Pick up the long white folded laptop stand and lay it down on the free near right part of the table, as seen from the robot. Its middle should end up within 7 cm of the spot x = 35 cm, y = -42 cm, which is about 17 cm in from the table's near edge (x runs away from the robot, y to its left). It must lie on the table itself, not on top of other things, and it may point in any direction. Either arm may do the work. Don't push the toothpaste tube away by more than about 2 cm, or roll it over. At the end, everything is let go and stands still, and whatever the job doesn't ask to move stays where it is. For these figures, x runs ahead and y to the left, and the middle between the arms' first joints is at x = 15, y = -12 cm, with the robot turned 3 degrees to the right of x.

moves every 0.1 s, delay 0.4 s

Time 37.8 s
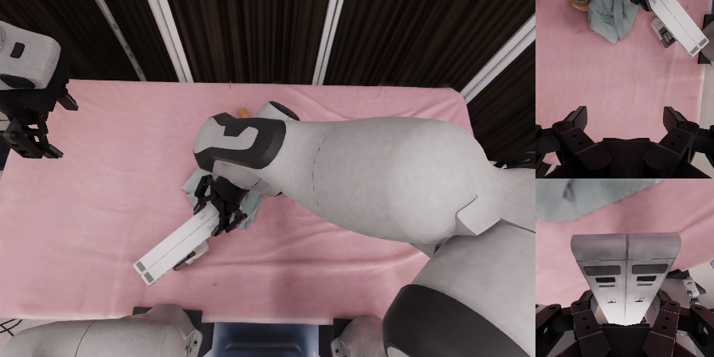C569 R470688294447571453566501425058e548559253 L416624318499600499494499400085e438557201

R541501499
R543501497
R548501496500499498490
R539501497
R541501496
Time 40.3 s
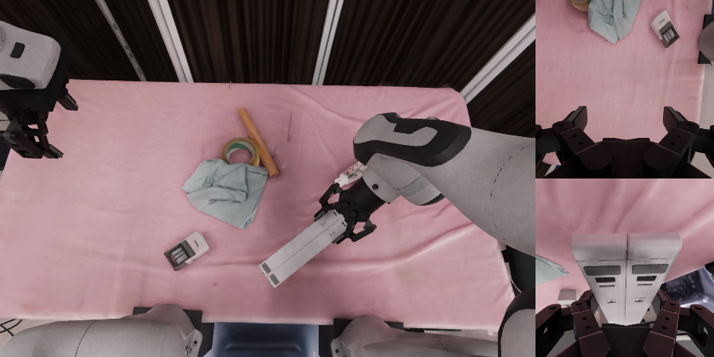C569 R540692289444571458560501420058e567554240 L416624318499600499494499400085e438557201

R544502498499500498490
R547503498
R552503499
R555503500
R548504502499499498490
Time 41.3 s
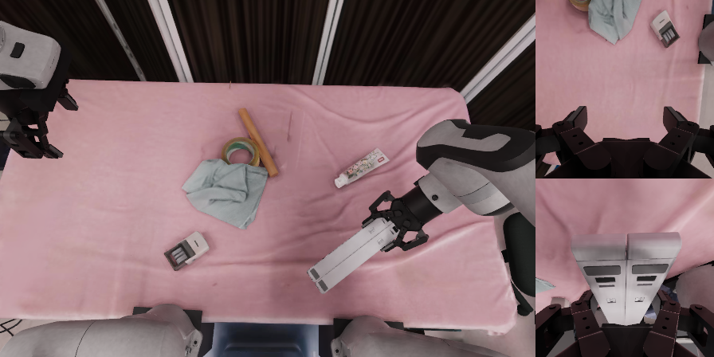C569 R569692285442572462557503418058e573554240 L416624318499600499494499400085e438557201

R539526500496498498490
R537531500496498498490
R530534501497497497490
R524535503497497497490
R519535504497497497490
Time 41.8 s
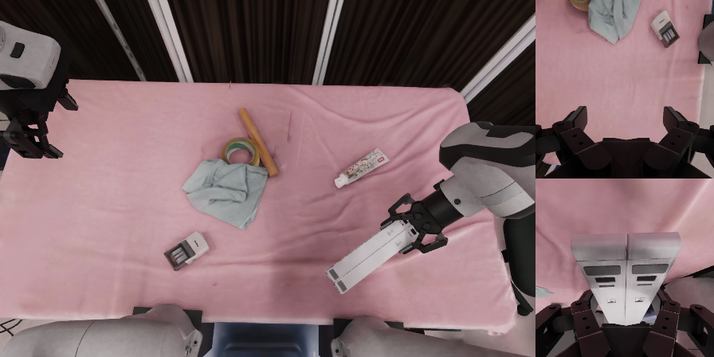C569 R580695284441571463556503417058e577556245 L416624318499600499494499400085e438557201

R515534506498498497490
R513534507498498497490
R512534507499498497490
R511532508499498497490
R511530508499499497490
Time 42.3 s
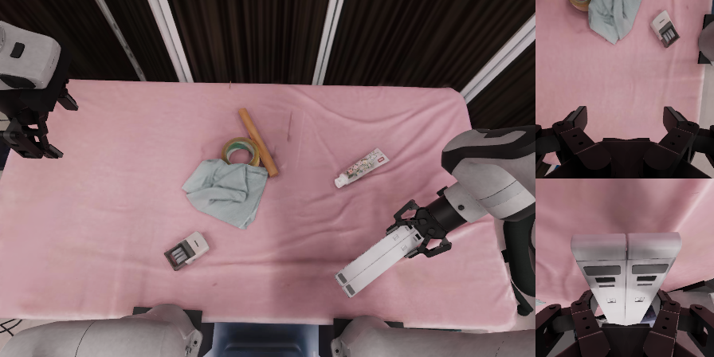C569 R585703283441570461557502418058e580559254 L416624318499600499494499400085e438557201

R512526507499499497490
R512523507499499497490
R512521507499499497490
R511519507499499497490
R511517507499499497490
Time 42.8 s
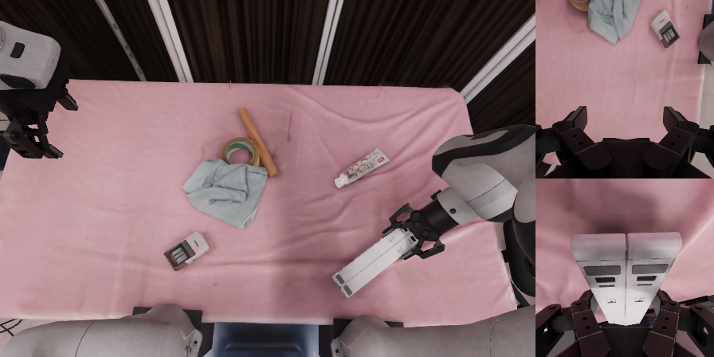C569 R585710283441571461557502418058e581563261 L416624318499600499494499400085e438557201

R511515507500499497490
R511513507500499497527
R511512506500499497527
R511512506499499497527
R511512506499498497519
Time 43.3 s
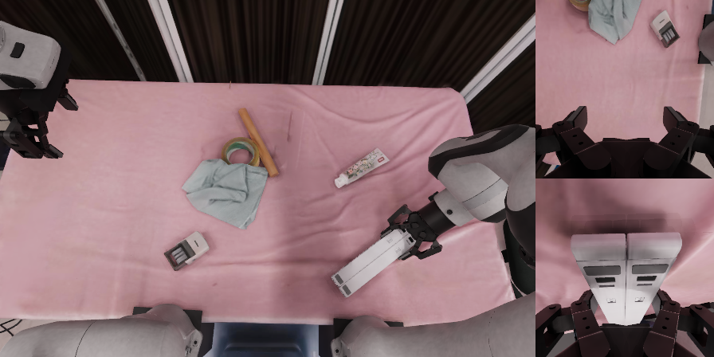C569 R585713283441570460557501418058e582564263 L416624318499600499494499400085e438557201

R511512506499498497510
R511512506499498497500
R511512505
R511512505
R510511504
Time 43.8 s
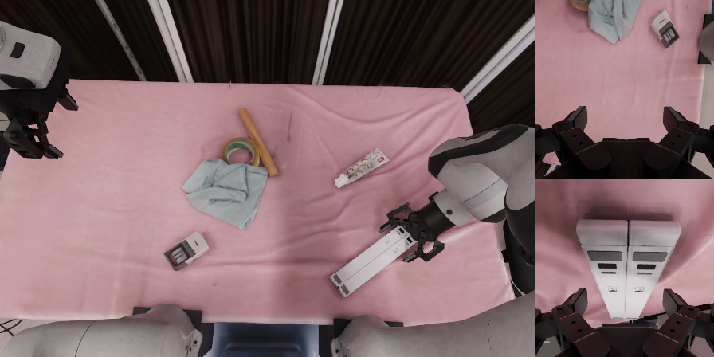C569 R585713283441571461557501418084e582565264 L416624318499600499494499400085e438557201

R509510503
R508509503
R508509503
R509504504
R510498504
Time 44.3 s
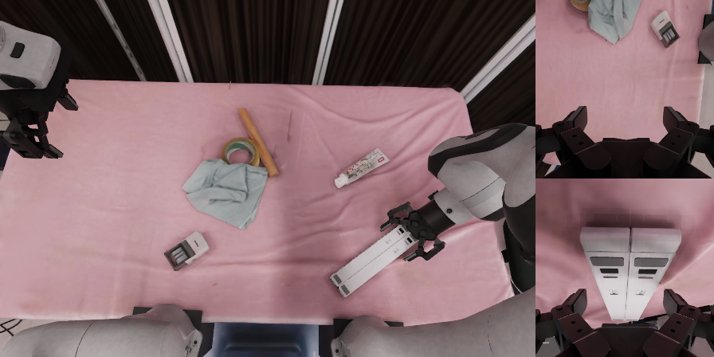C569 R586714284441571460557501418085e582565264 L416624318499600499494499400085e438557201

R511487504
R513477505
R515462505
R517451507
R517446507
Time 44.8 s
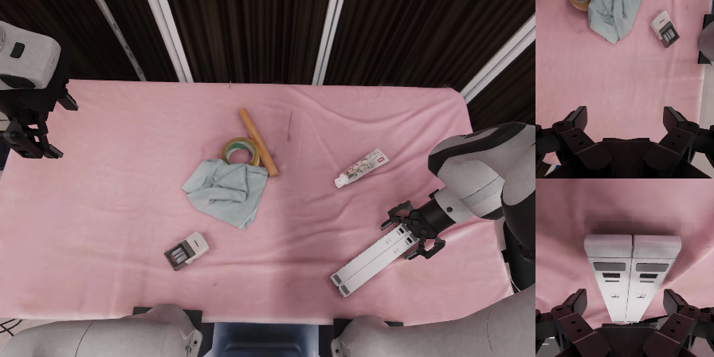C569 R587714285442571460557501418085e582565264 L416624318499600499494499400085e438557201

R516446506
R514452504
R512459502498501498500
R510468500498501498500
R509475498497501498500
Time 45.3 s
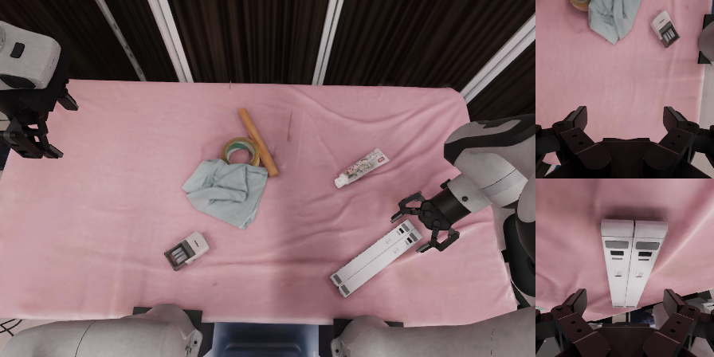C569 R591703288442571460559502419085e581562258 L416624318499600499494499400085e438557201

R507483497497501498500
R506489496497501497500
R505493495497501497500
R505494495497500497500
R504495495497500498500
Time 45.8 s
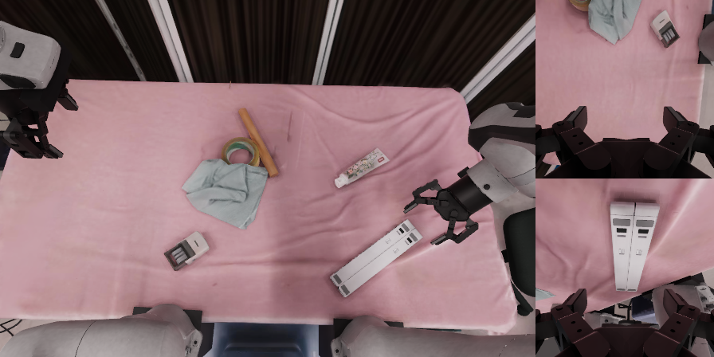C569 R594691291442571461558503419085e580558250 L416624318499600499494499400085e438557201

R504495495497500498500
R504495495497500498500
R504495495497500498500
R504495496497500498500
R504495497498501498500
R503496499
R502496499
R501497499
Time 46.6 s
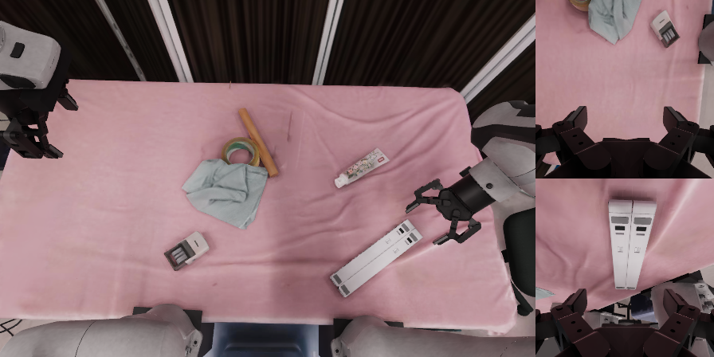C569 R594690290442571460558502419085e580558249 L416624318499600499494499400085e438557201

R501497499
R501497499
R501497499
R501497499
R501498499
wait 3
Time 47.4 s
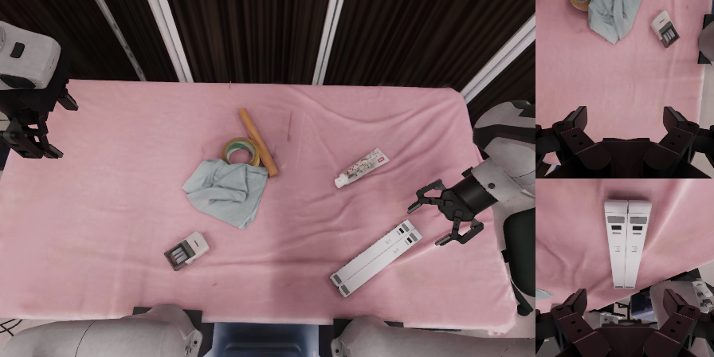C569 R595689290442571460558501418085e580557249 L416624318499600499494499400085e438557201

hold
hold
hold
hold
hold
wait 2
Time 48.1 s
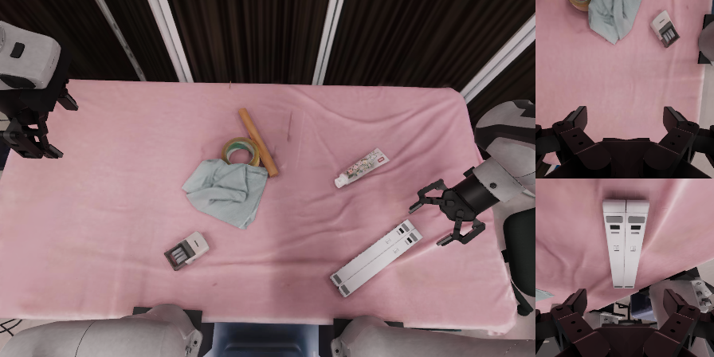C569 R595688290443572460557500418085e580557248 L416624318499600499494499400085e438557201

hold
hold
hold
hold
hold
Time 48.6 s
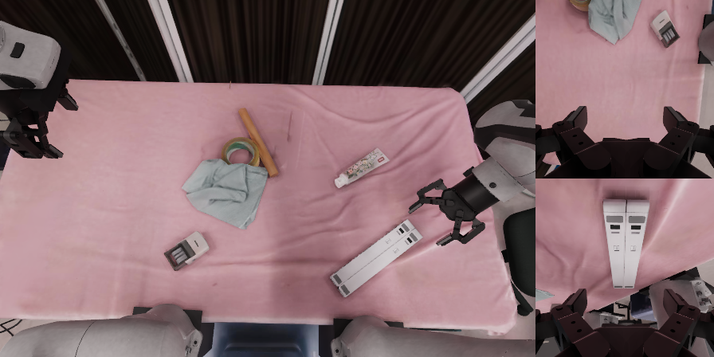C569 R595688290443572460558500418085e580557248 L416624318499600499494499400085e438557201

done
